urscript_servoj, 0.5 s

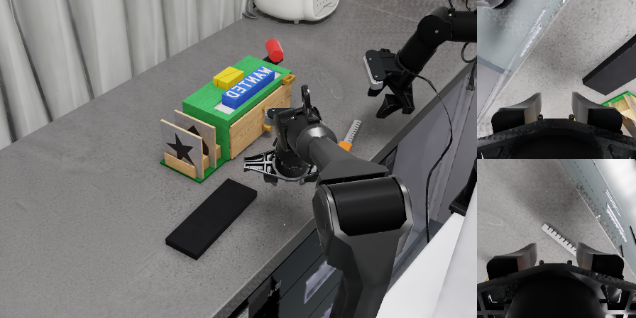R joints 5 68 -48 2 53 -50, 259 -277 86, 39 2 -92, -73 61 -30, 54. L joints -39 85 -61 -9 43 16, 264 52 88, 30 -37 -88, 78 63 0, 42. Camera -188 752 806, 49 -60 -63, -78 -63 0
servoj([0.0899, 1.1792, -0.8379, 0.0387, 0.9279, -0.8686]) # right
rq_move(101) # right
servoj([-0.6812, 1.4865, -1.0563, -0.1515, 0.7454, 0.2829]) # left
rq_move(135) # left

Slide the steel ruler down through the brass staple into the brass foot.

servoj([0.2774, 1.3115, -0.9357, -0.0046, 1.0293, -1.0564]) # right
rq_move(100) # right
servoj([-0.5021, 1.2635, -0.8305, -0.1208, 0.6626, 0.2239]) # left
rq_move(131) # left
